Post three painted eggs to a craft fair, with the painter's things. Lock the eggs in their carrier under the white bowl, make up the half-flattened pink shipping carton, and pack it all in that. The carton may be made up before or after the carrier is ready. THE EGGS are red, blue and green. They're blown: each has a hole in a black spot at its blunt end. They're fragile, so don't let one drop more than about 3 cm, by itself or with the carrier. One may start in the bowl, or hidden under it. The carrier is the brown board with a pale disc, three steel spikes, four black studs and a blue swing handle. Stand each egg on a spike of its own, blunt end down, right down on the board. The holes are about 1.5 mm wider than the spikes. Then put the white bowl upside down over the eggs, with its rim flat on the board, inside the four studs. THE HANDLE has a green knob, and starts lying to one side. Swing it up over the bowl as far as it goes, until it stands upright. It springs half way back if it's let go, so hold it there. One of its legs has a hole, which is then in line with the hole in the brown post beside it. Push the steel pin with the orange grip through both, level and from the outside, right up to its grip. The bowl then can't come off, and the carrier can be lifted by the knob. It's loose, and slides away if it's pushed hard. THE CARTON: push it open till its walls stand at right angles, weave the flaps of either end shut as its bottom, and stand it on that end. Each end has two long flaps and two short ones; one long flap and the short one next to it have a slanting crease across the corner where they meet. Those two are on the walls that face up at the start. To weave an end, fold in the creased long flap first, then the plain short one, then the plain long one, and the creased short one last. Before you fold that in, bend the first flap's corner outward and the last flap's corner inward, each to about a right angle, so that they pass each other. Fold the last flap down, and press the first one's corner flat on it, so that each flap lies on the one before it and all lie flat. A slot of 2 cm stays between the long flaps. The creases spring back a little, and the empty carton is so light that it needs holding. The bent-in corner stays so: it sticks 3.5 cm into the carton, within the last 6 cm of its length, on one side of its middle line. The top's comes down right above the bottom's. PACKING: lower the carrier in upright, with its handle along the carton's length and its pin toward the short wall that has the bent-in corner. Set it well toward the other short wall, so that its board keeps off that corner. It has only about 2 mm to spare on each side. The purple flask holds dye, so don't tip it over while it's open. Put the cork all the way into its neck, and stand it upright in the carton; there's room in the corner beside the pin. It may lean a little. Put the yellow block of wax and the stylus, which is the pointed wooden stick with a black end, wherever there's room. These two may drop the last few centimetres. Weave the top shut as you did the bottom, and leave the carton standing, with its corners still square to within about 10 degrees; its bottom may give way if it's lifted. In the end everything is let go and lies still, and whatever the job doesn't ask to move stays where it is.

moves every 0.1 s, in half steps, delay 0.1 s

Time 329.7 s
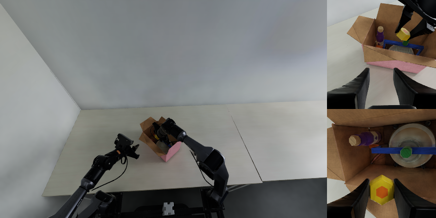C551 R497706355476594525559535427036 L462688334546563563581499442036

R506576502494500489490 L481494447506518496500
R506566502497500492490 L497494466503512497500
R503558503 L505494483502506496500
R503556503 L505494489
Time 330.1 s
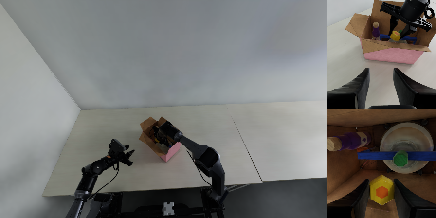C551 R497717355480596521560529425036 L457688327551561561577500436036

R504552502 L504494491
R506544502 L504496491
R506538502 L506496492
R506536502 L506496492
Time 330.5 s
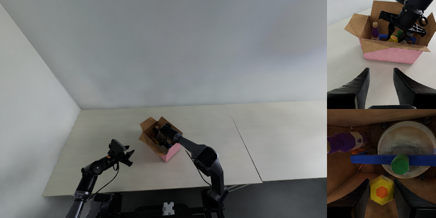C551 R497722355480596521560529425036 L458688327551561560577499436036

R506536502 L503494493
R506536500 L503496493
R506536500 L503496493
R506528500 L505496493
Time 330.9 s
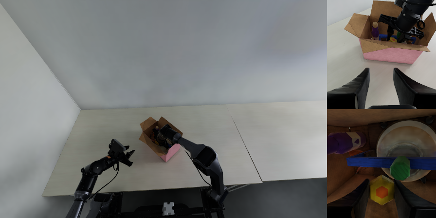C551 R497725355480596521560529425036 L458688327551561560577499436036

R506522500 L503494493
R506518500 L503494493
R507518499 L503494493
R507518499 L505496493
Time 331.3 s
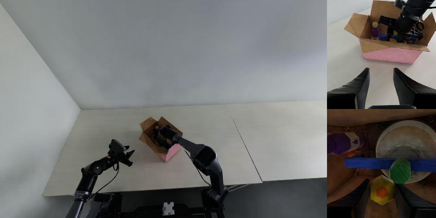C551 R497726355480596521560529425036 L458688326551561560577499436036

R504514500 L505494493
R504512500 L503494493
R504510500 L503494493
R503510499 L503494493
R504510500 L505494493
R504510500 L503494493
R504510500 L503494493
R504510500 L503494493
R504510500 L505494493
R503508499 L505494493
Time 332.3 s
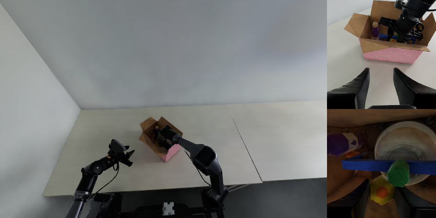C551 R497728355481596521560528425036 L458688327551561560577499436036

R503506499 L503494493
L503494493
L503494493
L505494493
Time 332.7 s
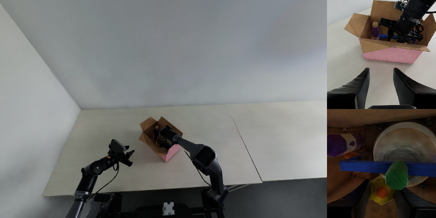C551 R498728355482596521560528425036 L458688327551561560577499436036

L505494493
L503494493
L503494493
L503494493
L505494493
L503494493
R498500499498500499514 L503494493
R500500500498500499512 L503494493
R500500500498500499508 L503494493
L503494493
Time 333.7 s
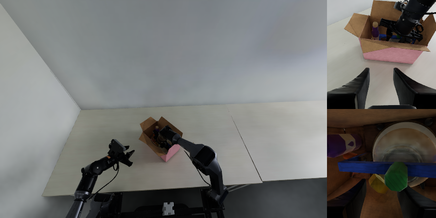C551 R498729355482596521560527425047 L458688327551561560577499436036

R497496501 L505494493
R498496499 L505494493
R498450499 L503494493
R498406499502500501500 L503494493
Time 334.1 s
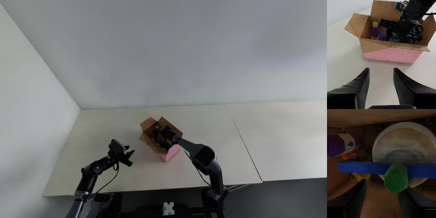C551 R498729355482596521560527425047 L458688327551561560577499436036

R500370500506500507500 L503494493
R501352498512500512500 L505494493
R502350496517500516500 L503494493
R502350496522498520500 L503494493
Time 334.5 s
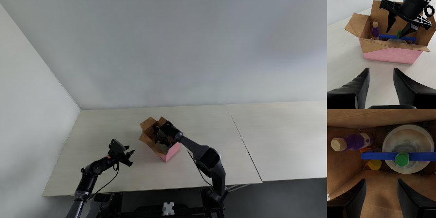C551 R497708356477594526559534427047 L458688327551561560577499436036

R521370474518494520500 L503494493
R541390454514490519500 L505494493
R554432433505486513500 L503494493
R555466430502486512500 L503494493
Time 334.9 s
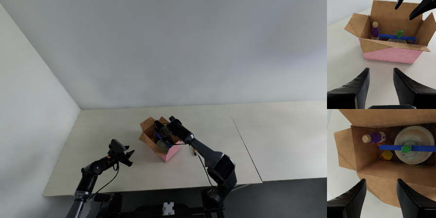C551 R501689350467588533558546433047 L458688327551561560577499436036

R552484431501484509500 L503494493
R548496431502484510500 L503494493
R546502430504482512500 L503494493
R545506432504482512500 L505494493
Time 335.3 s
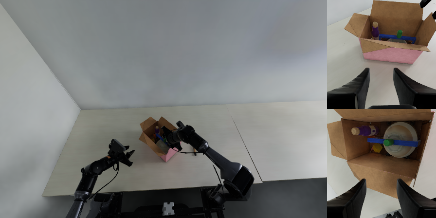C551 R509689339462587530561548437047 L458688327551561560577499436036

R542516435507480514500 L505494493
R539524436510480513500 L505494493
R536532439512480514500 L503494493
R533542451517480511500 L503494493
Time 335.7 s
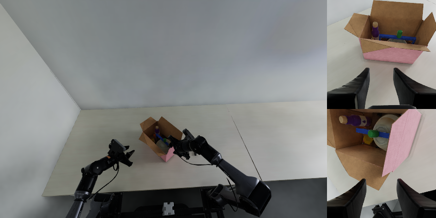C551 R517693328454584528565553445047 L458688326551561560577499436036

R531550461521480511500 L503494493
R530556469524482510500 L503494493
R533560488528486505500 L503494493
R534562506532488500500 L504496495
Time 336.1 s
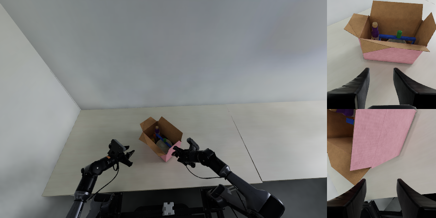C551 R524705320447579530568561459047 L458688326552561560576499435036

R534560516534492497500 L503498497
R541556528534496490500
R546552534532498485500
R546544536528500484500
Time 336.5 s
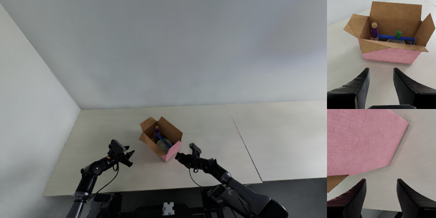C551 R530715322449576540572563471047 L458687326552561560576499435036

R551546538526500478500
R556550538525502471500
R549540533520502473500
R543532531516502476500
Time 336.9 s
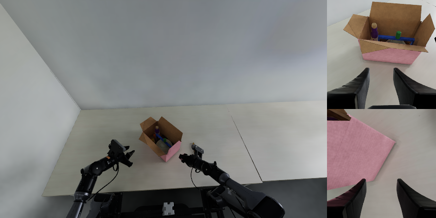C551 R539724328460576551580556480047 L458687326552560560576499436036

R542528530516500476500
R550534531517500470500
R555536534519498465500
R560536538519496458500
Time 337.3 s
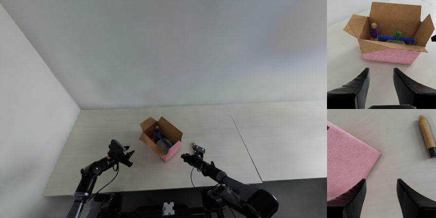C551 R546730332470577557588545486047 L458687326552560560576499435036

R564534539519496458500
R547522528513498469500
R542518524511498472500
R541516521510496472500
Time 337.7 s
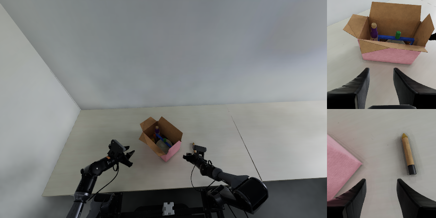C551 R555734337484576563595528491047 L458687326552560560576499435036

R542518519508496471500
R531512515507498479500
R527508513505500483500
R526508511504500484500
